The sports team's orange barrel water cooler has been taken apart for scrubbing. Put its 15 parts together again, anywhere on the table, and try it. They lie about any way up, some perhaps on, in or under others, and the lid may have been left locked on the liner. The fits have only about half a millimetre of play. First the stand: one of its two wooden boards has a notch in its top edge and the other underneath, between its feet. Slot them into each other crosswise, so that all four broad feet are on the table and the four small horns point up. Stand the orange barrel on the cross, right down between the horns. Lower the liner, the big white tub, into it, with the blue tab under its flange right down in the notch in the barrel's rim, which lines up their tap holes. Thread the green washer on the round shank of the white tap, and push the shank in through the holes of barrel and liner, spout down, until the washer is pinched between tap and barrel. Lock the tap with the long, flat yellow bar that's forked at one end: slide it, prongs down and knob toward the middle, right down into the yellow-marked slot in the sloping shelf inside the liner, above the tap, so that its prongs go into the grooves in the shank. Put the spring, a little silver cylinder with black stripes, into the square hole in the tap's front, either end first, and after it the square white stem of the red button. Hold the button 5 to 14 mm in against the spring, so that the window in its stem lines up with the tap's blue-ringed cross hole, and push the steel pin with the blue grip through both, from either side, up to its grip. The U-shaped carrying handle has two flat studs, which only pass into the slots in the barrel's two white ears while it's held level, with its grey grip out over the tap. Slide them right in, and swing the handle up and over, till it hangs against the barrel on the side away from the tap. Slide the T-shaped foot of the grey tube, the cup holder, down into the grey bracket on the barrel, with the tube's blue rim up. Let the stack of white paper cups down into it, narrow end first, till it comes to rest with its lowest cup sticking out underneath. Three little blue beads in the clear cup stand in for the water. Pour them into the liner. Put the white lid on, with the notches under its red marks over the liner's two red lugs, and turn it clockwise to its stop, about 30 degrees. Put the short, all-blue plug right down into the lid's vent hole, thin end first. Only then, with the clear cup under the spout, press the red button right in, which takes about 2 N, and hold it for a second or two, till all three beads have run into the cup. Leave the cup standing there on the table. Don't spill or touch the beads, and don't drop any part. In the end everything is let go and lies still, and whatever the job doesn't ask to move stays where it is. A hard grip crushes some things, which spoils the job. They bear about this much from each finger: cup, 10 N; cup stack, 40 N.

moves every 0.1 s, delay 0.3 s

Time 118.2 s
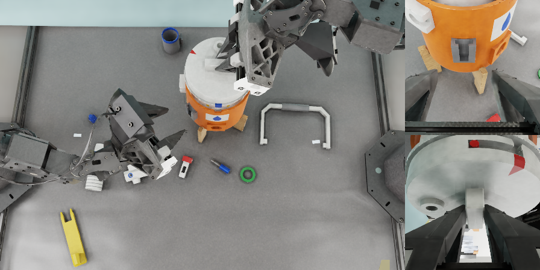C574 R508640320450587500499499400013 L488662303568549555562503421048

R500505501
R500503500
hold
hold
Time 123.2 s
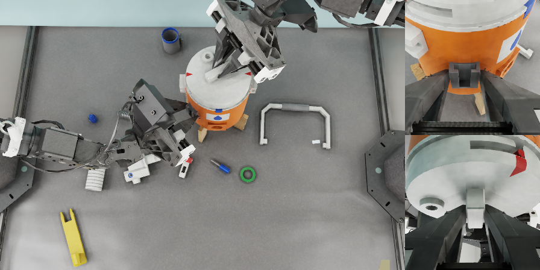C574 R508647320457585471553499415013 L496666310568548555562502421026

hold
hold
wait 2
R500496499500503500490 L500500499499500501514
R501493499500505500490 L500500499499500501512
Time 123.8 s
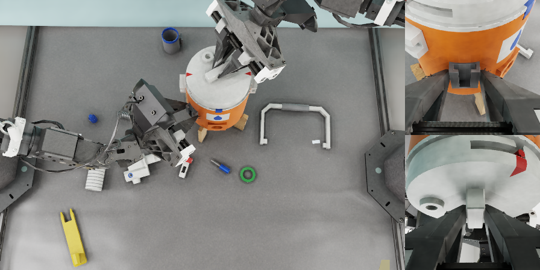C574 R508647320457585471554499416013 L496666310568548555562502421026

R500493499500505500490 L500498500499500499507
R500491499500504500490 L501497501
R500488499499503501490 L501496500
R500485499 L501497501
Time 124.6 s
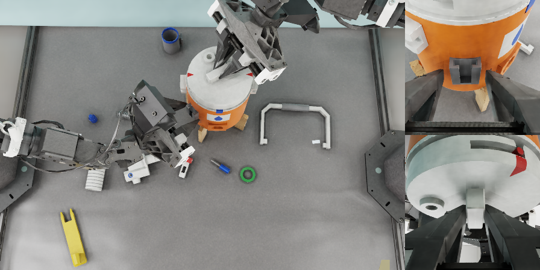C574 R509646320458586472552498415013 L496667309568549554561503421037

R498486501500503502490 L500497501
R498486500500502502490 L500498500
R497486501500503502490
R498490501
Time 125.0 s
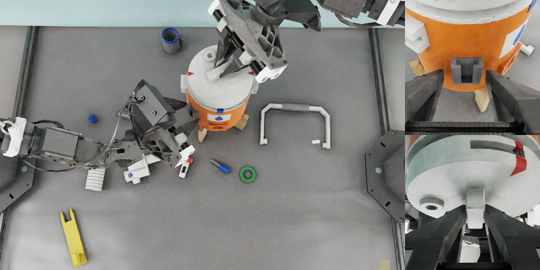C574 R509646320458587472552498415013 L496667310568549554561502421037

R499493500
R499497500
R500499501
hold
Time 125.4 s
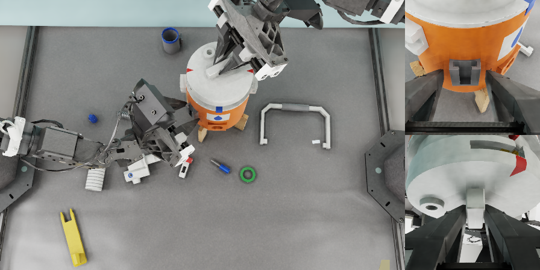C574 R508643320457586473550498414013 L496667310568549554561502421037

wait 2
R508490495500497500490 L493495495
R516479490500493500490 L486490489
R531475479500486500490 L482486484
R542477473500481500490 L480486482
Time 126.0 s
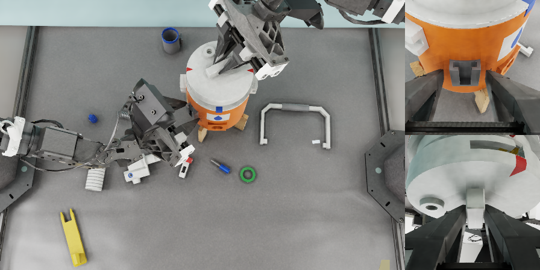C574 R509642320457586473550498414013 L495666310568549555562502422037

R548485469499478499490 L487493487
R549492469498478498490 L493499493
R546500470498479498490 L498503498
R543503471498479498490 L499503499
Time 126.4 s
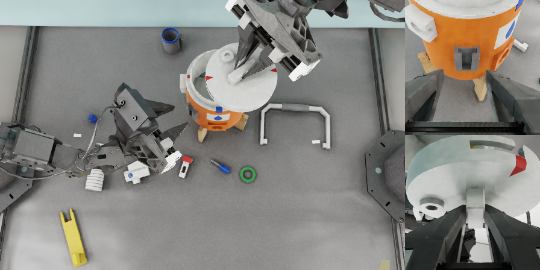C574 R523631309463586464570501429013 L489661305569548554562501421037

R539509472498478498490 L500502498
R536514471498478497490 L500503498
R533520471498478497490 L500502498
R531524471498477497490 L500502499
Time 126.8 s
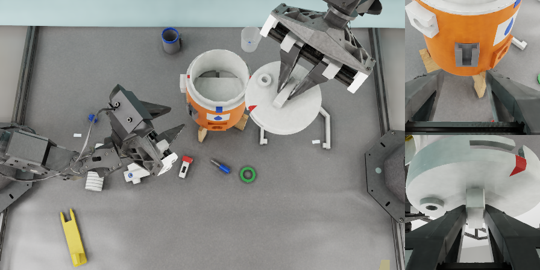C574 R536629301472586457585501447013 L488661305568549555562501422037

R528529472498477497490 L500503500
R525533473498477497490 L500502499
R521539474499477496490
R519543475499477496490
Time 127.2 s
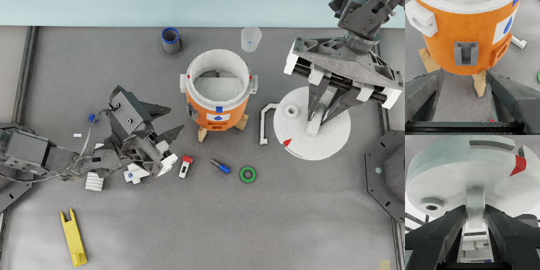C574 R547635290486585450597502476013 L488661304568549554562501421037

R516549477499477497490
R513553478498478496490
R510557480498479495490
R508559482499480495490
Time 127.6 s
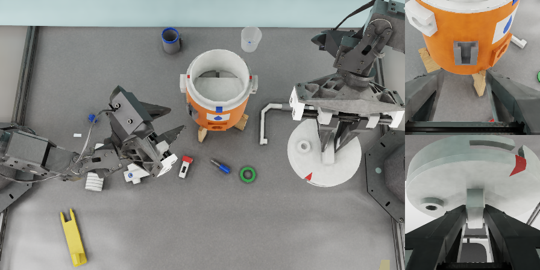C574 R552646282498586449600502501013 L488661304568549554562501421037

R505558485499481496490
R504558486499482496490
R503558488499484496490
R502557489499484496490
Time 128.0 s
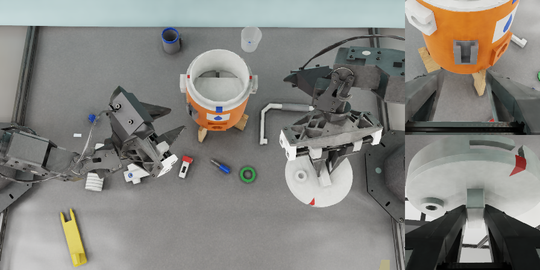C574 R553663276511586450597502526013 L488661304568549554562502421037

R502556491499486496490
R503554492499487495490
R506548495500492495490
R508542497500496496490
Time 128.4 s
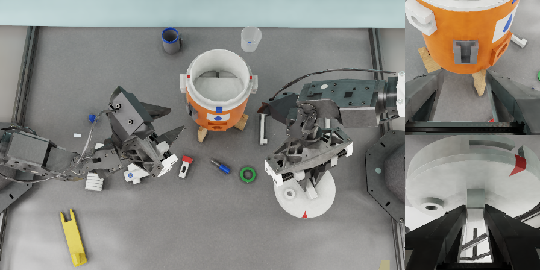C574 R550683273521586453589502545013 L488661304568549554562502421037

R510528498499498496490
R511516498499499496490
R511509498499499496490
R511507498499499496490
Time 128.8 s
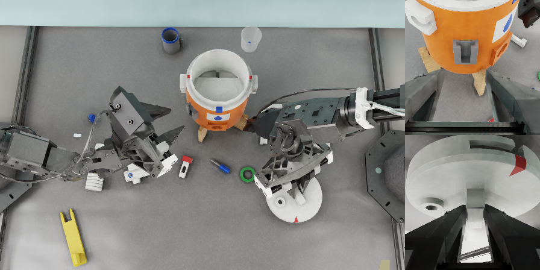C574 R549693272524586455587502549013 L488661304568549554562502421037

R511507498499499496490
R512507498499499496490
R508505498499499497490
R504503499
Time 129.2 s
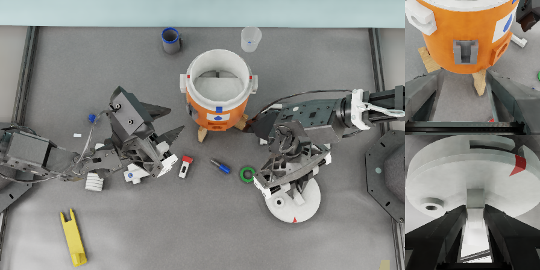C574 R550694272525586455587501549013 L488661304568549554562502421037

R502502500
hold
hold
hold
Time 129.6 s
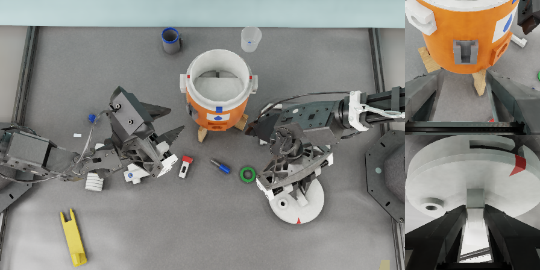C574 R552695272527585455587499550013 L488661304568549554562502421037

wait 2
R501501500
R502504500
R501505501
R500506501
R499504501
R498502501
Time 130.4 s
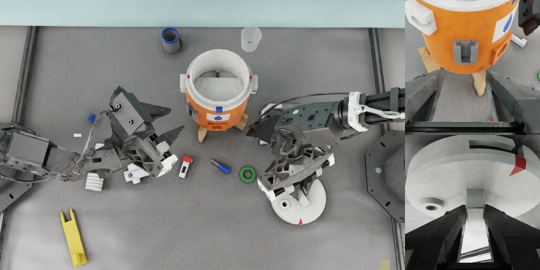C574 R553696271528585454586499550013 L488661304568549554562502421037

hold
hold
hold
hold
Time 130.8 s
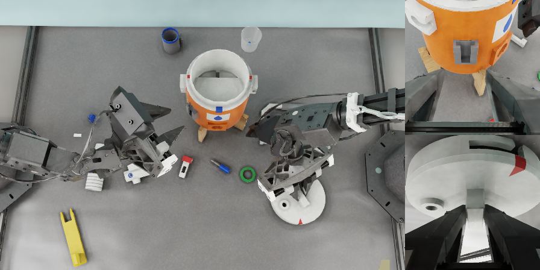C574 R553697271528585454586499550014 L488661304568549554562502421037

hold
R499500501500501500514
R499500501500500500508
R499500500500500500505
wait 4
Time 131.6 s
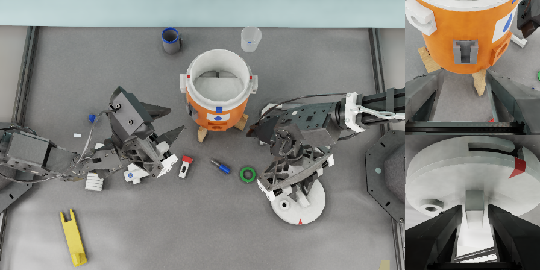C574 R553697271528584454586499550021 L488661304568550554561502421037

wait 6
R500488500 L491486496496502500500
R500478500 L481471493492503500500
R495470491502496503500 L472454488488504498500
R492467481504491506500 L466449486485504498500
R480476467508480512500 L465448483484505498500
R469484459511472516500 L467447483483505498500
R454488469512469518500 L473453485485504498500
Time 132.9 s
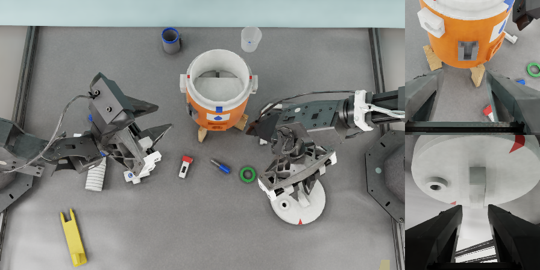C574 R550688268528587459583500556021 L478646301571555544557492418037

R444490483512469518500 L478460487487504498500
R438492502512472516500 L488477492492502498500
R437492512511474515500 L497488497496500499500
R438493520510476514500 L502496499
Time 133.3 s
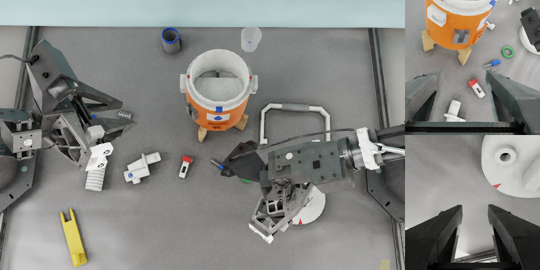C574 R537684258522595478559505580021 L469632296573561532552480417037

R439493524510478513500 L503497500
R440494529510479513500 L503497500
R441495533509480513500 L504497500
R443496535509481513500 L503498500
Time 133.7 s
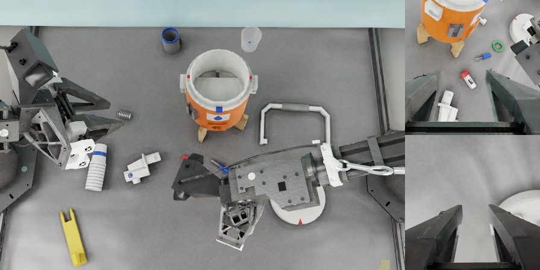C574 R513682264508600497527501596021 L467630295573561530553477418037

R445497535509481514500 L502500500
R447497534508481514500
R449499533508481514500
R451502534509480515500
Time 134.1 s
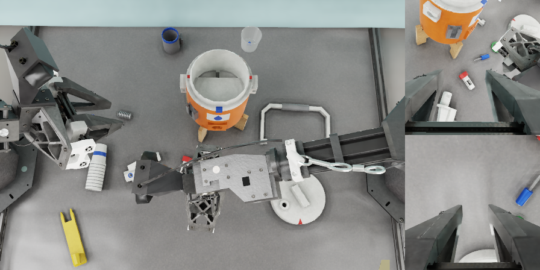C574 R496683274496600507505494600021 L468629295573561530552477418037

R453505535510478516500
R462509528508483513500
R471512521505489510500
R482505511502495506500
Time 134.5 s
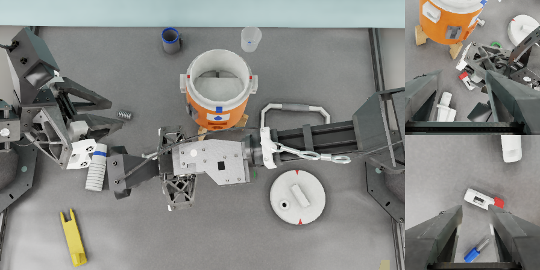C574 R480686285479597513479482596021 L468629295574561530552477418037

R489497505501498504500
R493492502500499503500
R494491501500499504500
R494491501500500504500
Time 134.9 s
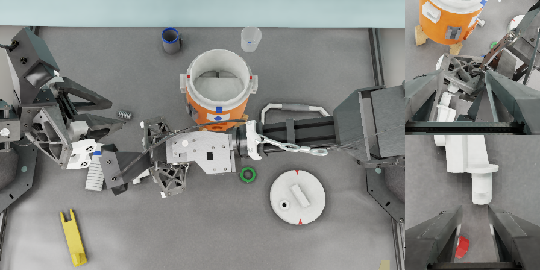C574 R475691290472595514471478593021 L468629295574561530552477418037

R495491502500500503500
R497492501
R498494501
R497493501
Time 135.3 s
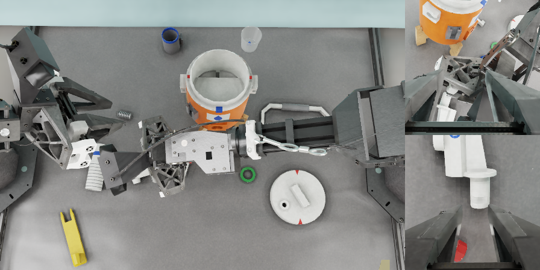C574 R474691290471595514470477593021 L468629295574561530552477418037

R497492501
R498494501
R499495500
R500497500
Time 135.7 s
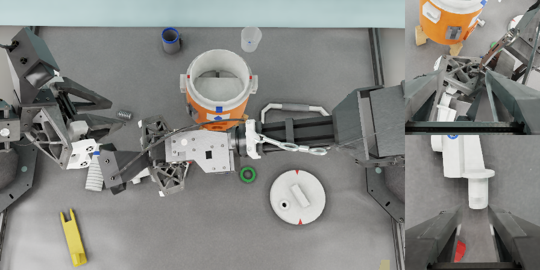C574 R473690291470594514471477593021 L468629295574561530552477418037

hold
hold
hold
hold
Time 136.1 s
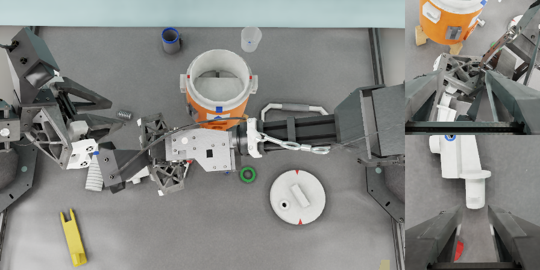C574 R473689291469594514471476593021 L468629295574561530552477418037

hold
R498508500500500500519
R496514501500501500519
R494520502500500500511
R495528502
R496529503
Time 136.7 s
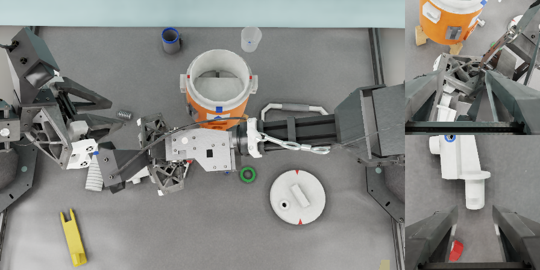C574 R472689291468594514471476593039 L468629295574561530552477418037

R497529504
R497524503
R499521502
R500517502
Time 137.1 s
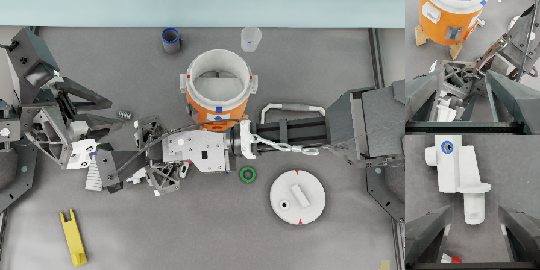C574 R470695291467593514471476593040 L468629295574561530552477418037

R501514501
R502512501
R502512501
R503512501
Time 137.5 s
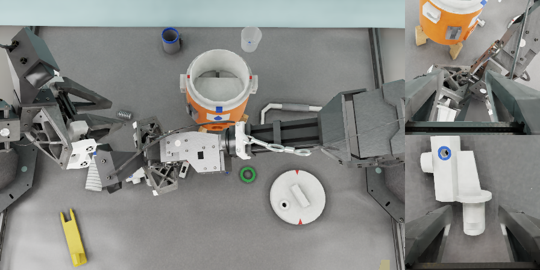C574 R469696292467593514471476593040 L468629295574561530552477418037

R502509501
R502506501
R501503499
hold
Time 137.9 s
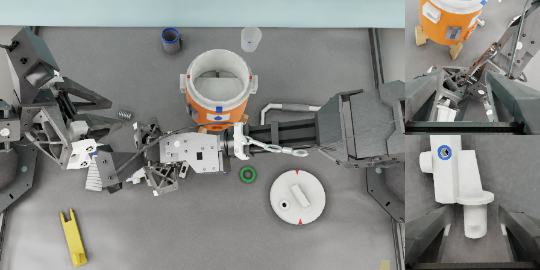C574 R469699292468594514471476593040 L468629295574561530552477418037

hold
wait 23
R500500500500500500460
R500501500500500500460
R500500500500500500475
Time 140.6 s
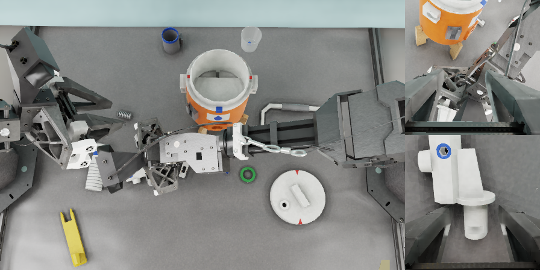C574 R470699292469594514471477593040 L468629295574561530552477418037

R500500500500500500483
R500500500500500500483
R500501500500500500483
hold
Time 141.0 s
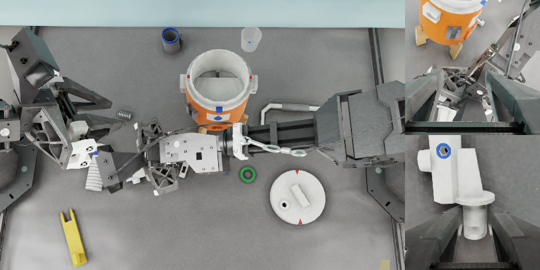C574 R470699292469594514471476593021 L468629295574561530552477418037

hold
hold
hold
R500500499500500500523
R500500500500500500523
R500500500500500500517
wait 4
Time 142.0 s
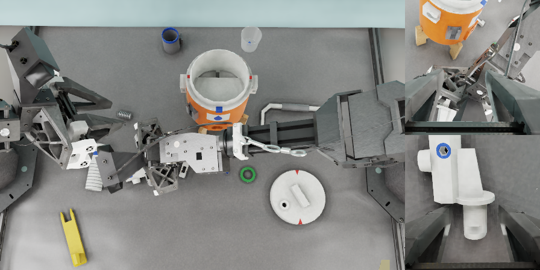C574 R469699292469594514471476593040 L468629295574561530552477418037

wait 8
R503491499
R506482497
R508476496
R506467497
R503474498
R502483500
R501489499
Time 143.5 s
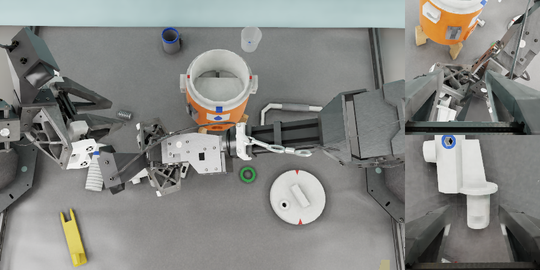C574 R472695291470594514471477593040 L468629295574561530552477418037

R500489499
R500490500
R500489500
R500492500
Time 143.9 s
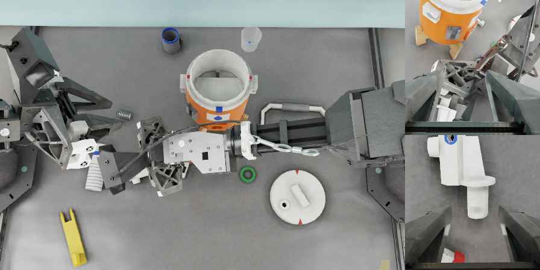C574 R472694291470594514471477593040 L468629295574561530552477418037

R500494500
hold
hold
hold
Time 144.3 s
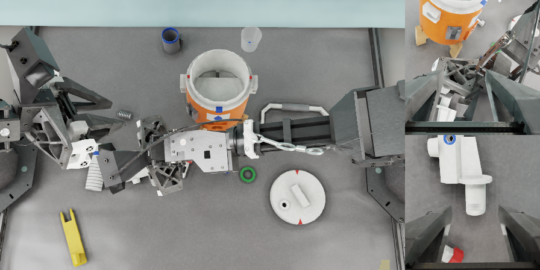C574 R472691291469594514471476593040 L468629295574561530552477418037

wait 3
R501495499500501500511
R502491499500501500511
R502492498500501500506
R501496500
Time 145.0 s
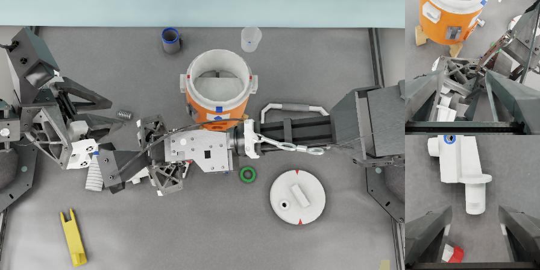C574 R473690291469594514471476593047 L468629295574561530552477418037

hold
hold
hold
hold
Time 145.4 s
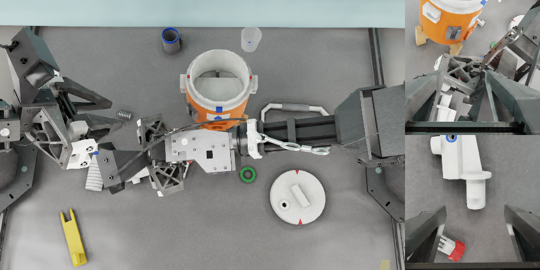C574 R473689290469594514472477593050 L468629295574561530552477418037

R497512502500500500490
R493523504500500500490
R492530505500500499494
R491531507
R492524508
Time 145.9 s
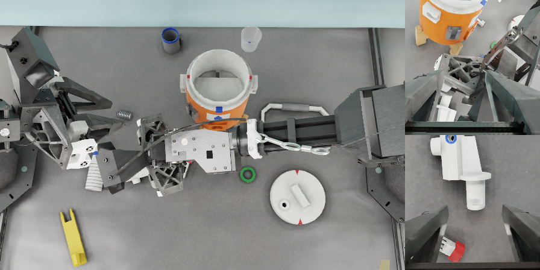C574 R472690290468594514472476593041 L468629295574561530552477418037

R494518507
R495512506
R497509505
R497507505
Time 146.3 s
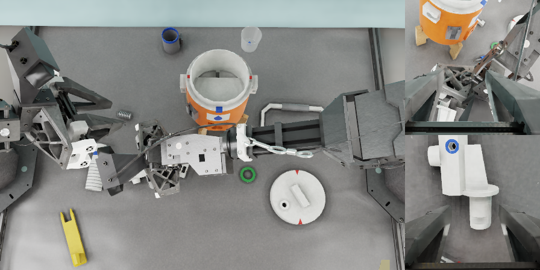C574 R470697290469594514471477593041 L468629295574561530552477418037

R498508505
R498507505
R498508506
R498505504
R499502503
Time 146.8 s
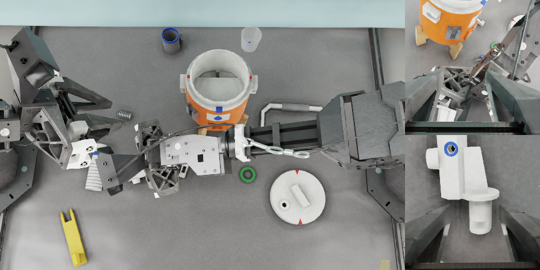C574 R470698291469594514471477593041 L468629295574561530552477418037

hold
hold
hold
R500501500500500500460
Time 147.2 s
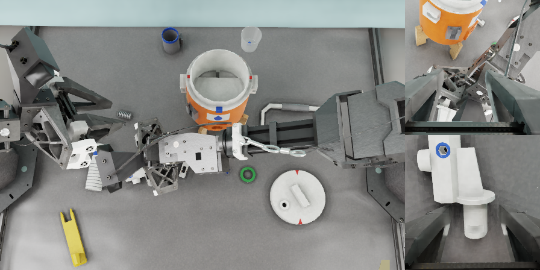C574 R470699292470594514472477593041 L468629295574561530552477418037

R500501500500500500460
R500500499500500500475
R500499500500500500483
R500500500500500500483
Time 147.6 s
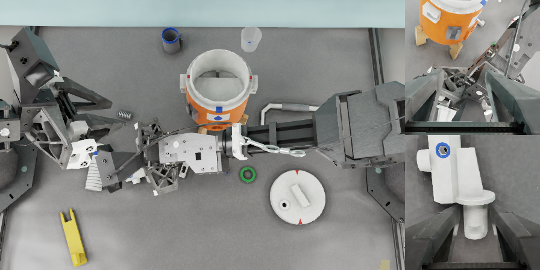C574 R470699292470594514472477593019 L468629295574561530552477418037

R500499499500500500483
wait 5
R499500500500500500523
R500500500500500500523
R500500500500500500517
hold
hold
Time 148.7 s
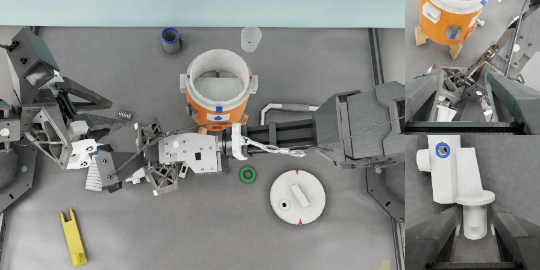C574 R470699292470594514472477593039 L468629295574561530552477418037

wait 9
R503491498
R506482497
R507475496
R507469495
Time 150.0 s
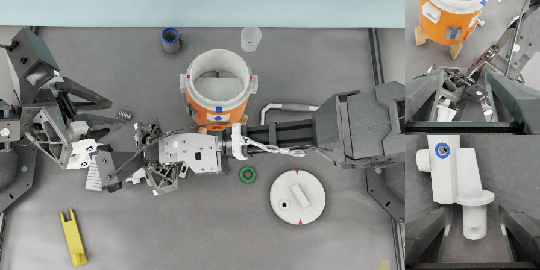C574 R470699292471594514472477593039 L468629295574561530552477418037

R506478494
R504486495
R503492495
R503492497
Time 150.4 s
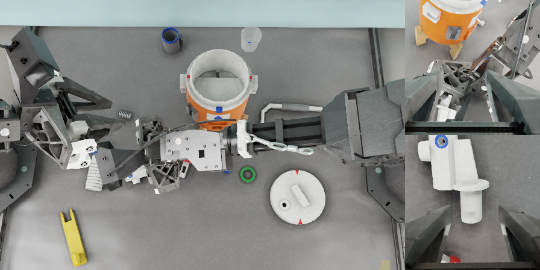C574 R471693292470594515472477593039 L468629295574561530552477418037

R502493496
R502493497
R501494496
R501497497
hold
